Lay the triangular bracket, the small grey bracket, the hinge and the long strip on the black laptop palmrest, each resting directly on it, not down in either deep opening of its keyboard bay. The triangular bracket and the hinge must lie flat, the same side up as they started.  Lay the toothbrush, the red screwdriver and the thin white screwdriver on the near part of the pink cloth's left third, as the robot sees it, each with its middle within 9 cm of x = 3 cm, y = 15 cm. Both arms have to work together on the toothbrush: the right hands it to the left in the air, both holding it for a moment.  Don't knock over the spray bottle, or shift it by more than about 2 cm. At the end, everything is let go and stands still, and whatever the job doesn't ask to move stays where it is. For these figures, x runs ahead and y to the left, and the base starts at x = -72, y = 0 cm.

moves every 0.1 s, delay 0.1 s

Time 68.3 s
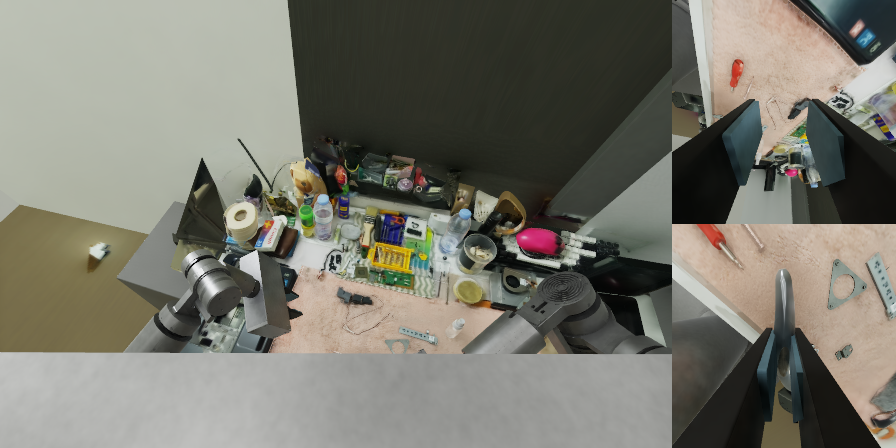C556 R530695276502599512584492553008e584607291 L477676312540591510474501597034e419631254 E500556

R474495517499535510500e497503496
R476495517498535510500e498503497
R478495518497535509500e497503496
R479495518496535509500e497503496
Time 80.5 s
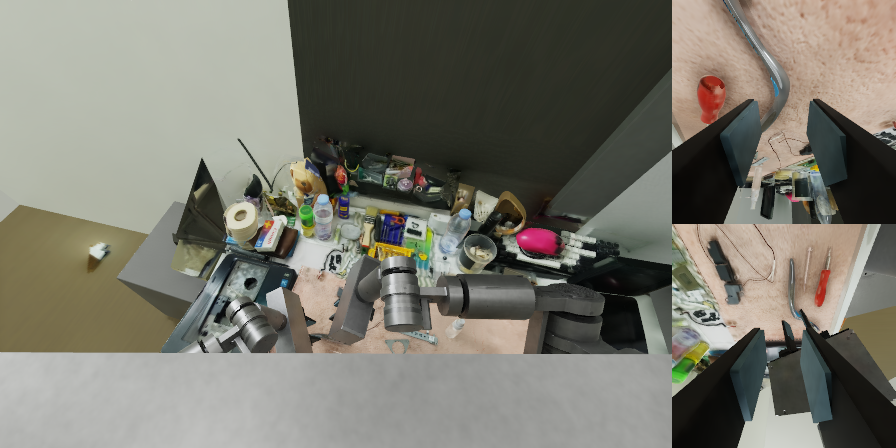C556 R501673308471595509470499405025e585609289 L486707307539591511471501596037e420632249 E500556

L500487500e507500494
L501490500
L501491500
L501488500
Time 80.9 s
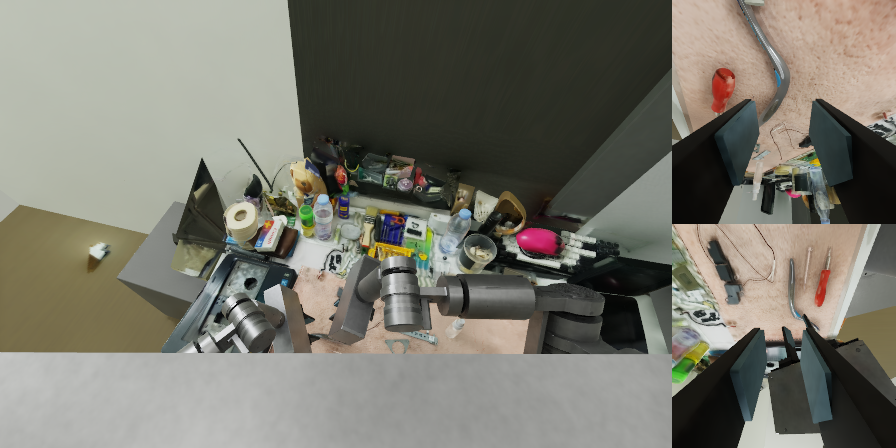C556 R501673308471595509470499405025e585609289 L486703307539591511471501596039e420632247 E500556

L500487501
L500486501
L500490500
L501497500
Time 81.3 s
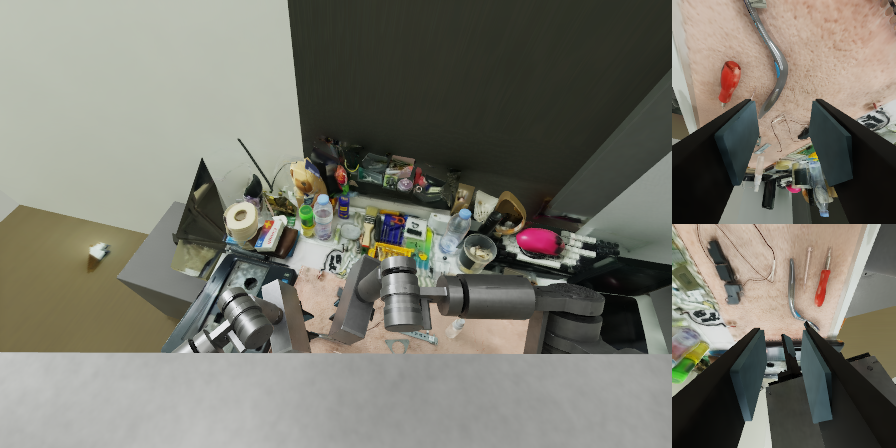C556 R501673308471595509470499405025e585609289 L486697307539591511471501596039e421632247 E500556

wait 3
B498500494
B495500488
B493500483
B491500481
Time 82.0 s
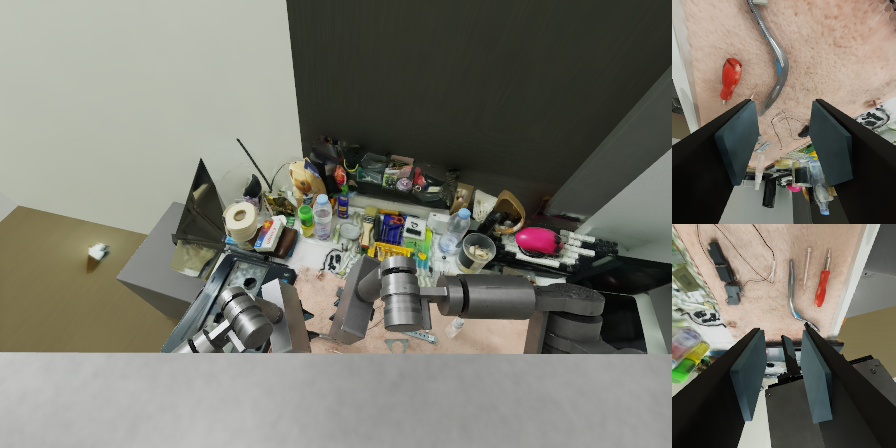C556 R502673308471595509469500405025e585609288 L486696307539591511472501596039e421632247 E500556

B491500480
B490500480
B490500480
B490500480
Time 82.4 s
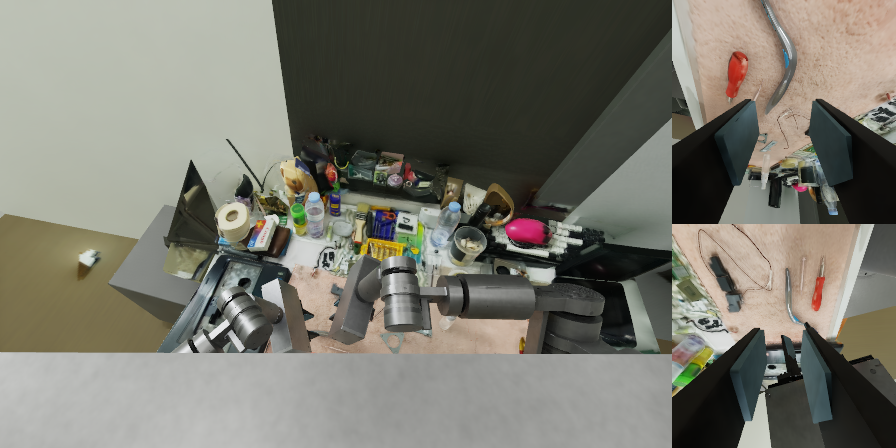C556 R504674306471595509469500405025e587610287 L488697305539591511472501596039e423633245 E500556

B490500479
B490500479
B491500479
B491499480
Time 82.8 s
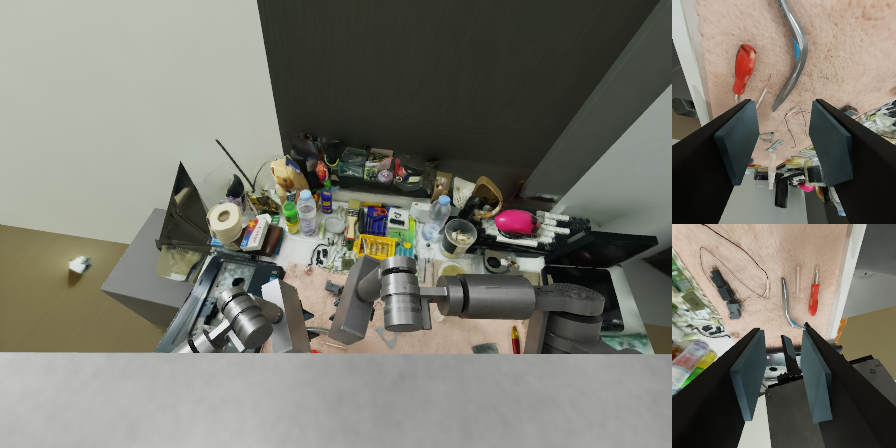C555 R499671311471595509470500405025e582607292 L483694310539591511471501596039e418629250 E500556

B491499480
B490499480
B490500480
B490500479
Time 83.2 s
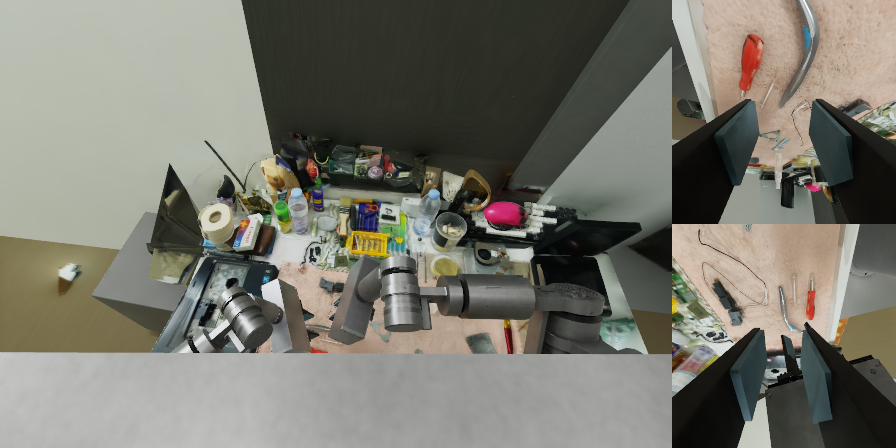C556 R498676308471595509469500405025e581612288 L483699307539591511472501596039e418635247 E500556

B490500479
B490499479
B491499479
B491499480
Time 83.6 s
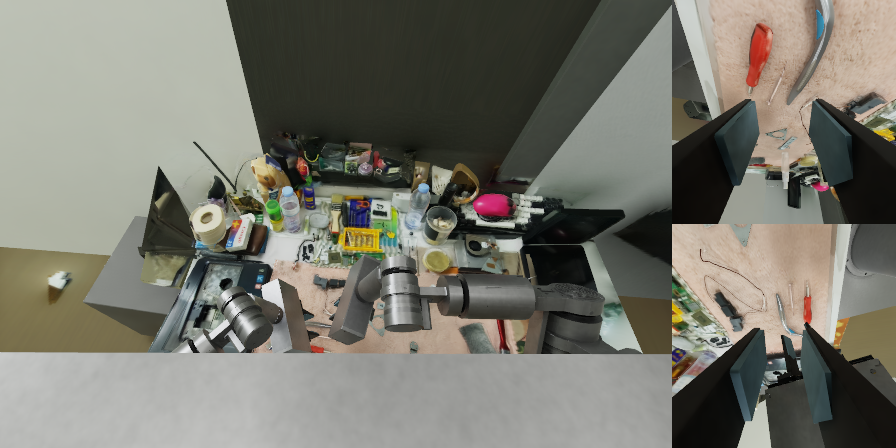C556 R501677308471595509468500405025e584612288 L486699308539591511473501596039e420635248 E500556

B491500480
B490500480
B490500480
B490500479
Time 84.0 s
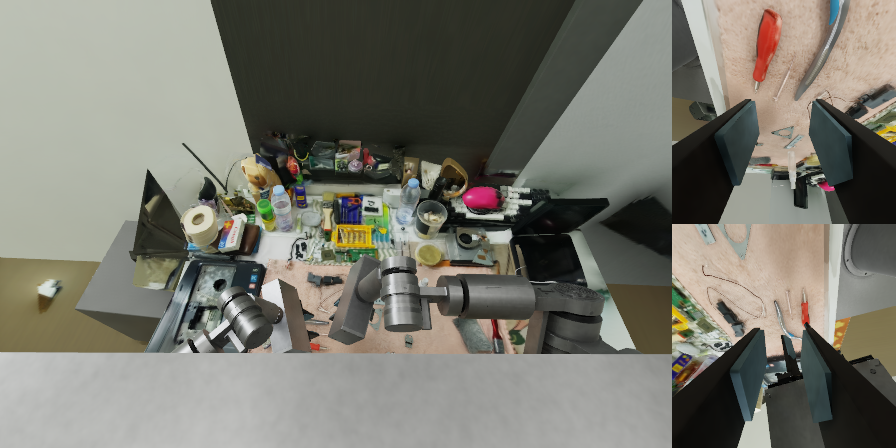C556 R504677307471595509469500405025e587613287 L488700306539591511472501596039e423636247 E500556

B491499479
B491499479
B491499479
B490500480
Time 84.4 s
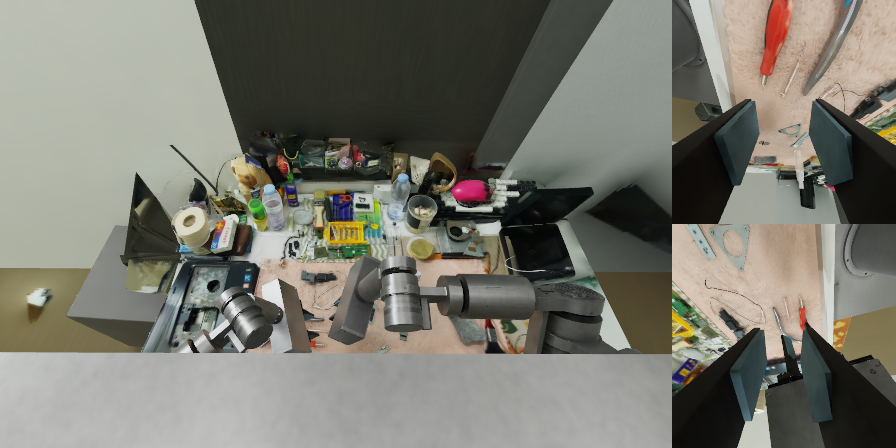C555 R501670313471595509470500405025e584606294 L485693311539591511471501596039e421629251 E500556

B490500480
B490500480
B490500480
B490500479
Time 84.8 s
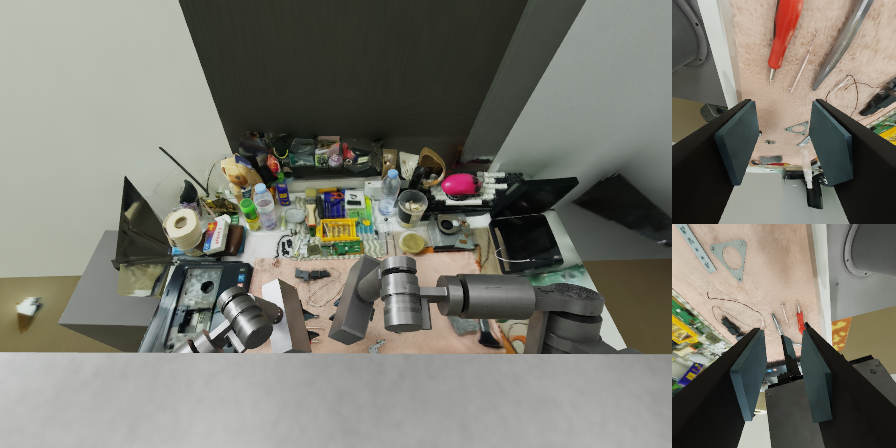C556 R503676308470595509471500404025e587612290 L488699307539591512470501595039e424635246 E500556

B491500479
B491500479
B491500479
B490500480
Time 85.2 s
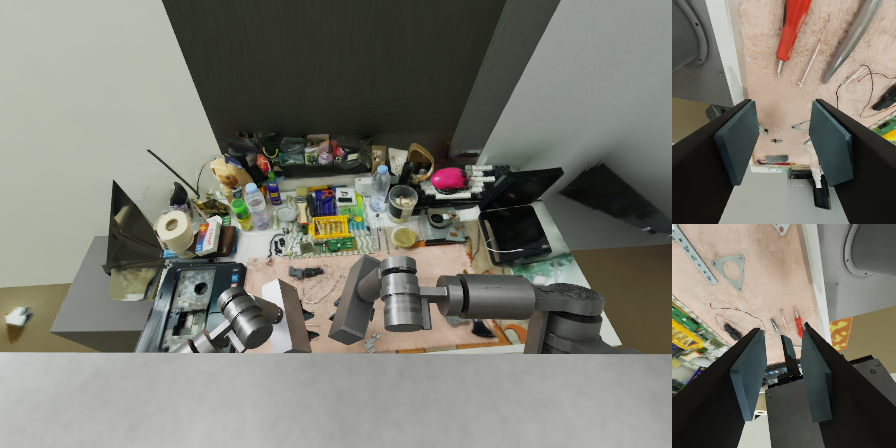C556 R504676308471595509470500405025e587612289 L488699307539591511471501596039e423635247 E500556

B490500480
B490500480
B491500479
B491500479
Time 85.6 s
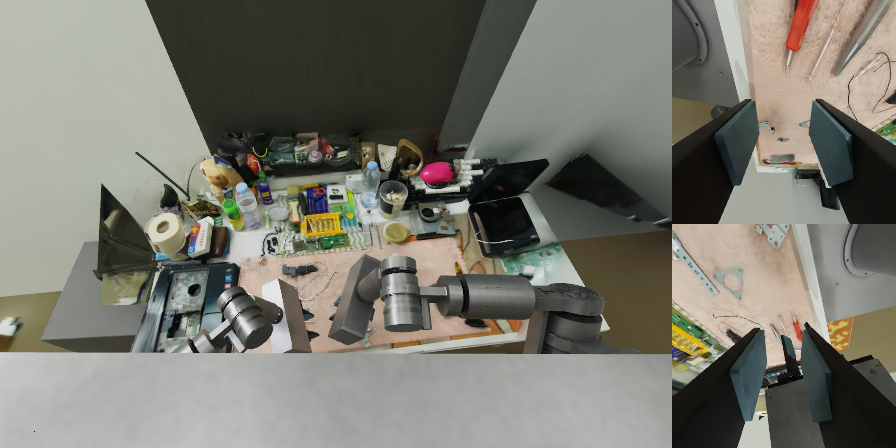C556 R500676308471595509469500405025e584612288 L485699307539591511472501596039e420635247 E500556

B491500479
B490500479
B490501480
B490501480
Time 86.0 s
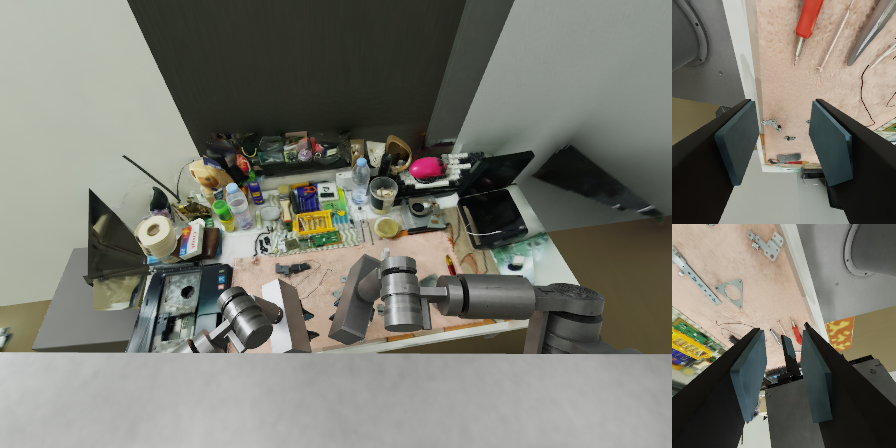C556 R505677307471595509468500405025e588613287 L490699307539591511473501596039e424635247 E500556

B491501479
B491501479
B491501479
B490501480
